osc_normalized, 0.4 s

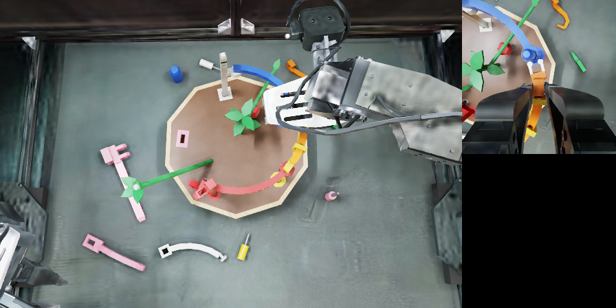R 186 -104 190, 26 5 -96, 13 -99 -2, 10. L -76 248 212, -20 -46 -87, 93 -37 -1, 24. Camera 2 5 718, 22 1 -98, -1 -100 -1

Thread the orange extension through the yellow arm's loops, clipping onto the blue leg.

[0.020, -0.001, 0.005, 0.010, -0.012, 0.032, 1.00, 0.000, 0.000, 0.000, 0.000, 0.000, 0.000, 0.23]
